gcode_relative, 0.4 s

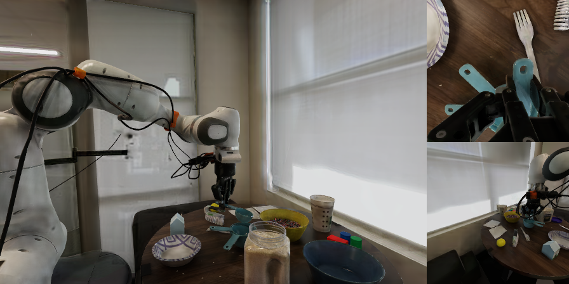R 522 105 123, -3 7 -100, 87 49 1, 22. Camera 165 -540 392, 45 89 -5, 89 -45 -2

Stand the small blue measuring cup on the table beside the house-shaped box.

G91 G1 X0.8 Y0.4 Z0.4 A0.0 B0.2 C0.0 S0.1
